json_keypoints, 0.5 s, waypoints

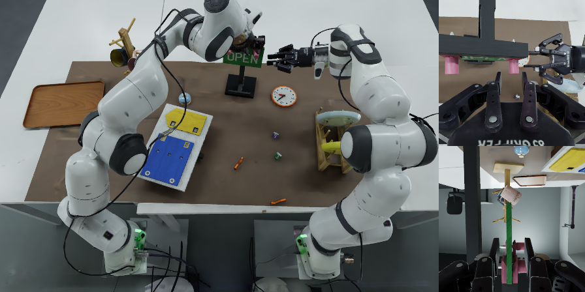R 641 -192 307, 15 95 -26, -99 16 0, 30. L 606 -110 386, 36 -37 -86, -15 -93 34, 36. Camera -168 -4 1145, 44 1 -90, 2 -100 0
{"right": {"points": [622.9, -306.1, 338.8, 665.9, -195.7, 307.3, 616.2, -187.8, 307.4]}, "left": {"points": [562.4, -65.5, 489.0, 601.5, -135.7, 395.6, 610.1, -84.1, 377.0]}}

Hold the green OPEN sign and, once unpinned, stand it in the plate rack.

{"right": {"points": [622.9, -306.1, 338.8, 665.8, -195.7, 307.3, 616.3, -187.8, 307.4]}, "left": {"points": [566.3, -69.2, 487.9, 606.6, -140.0, 395.5, 614.7, -88.5, 376.3]}}
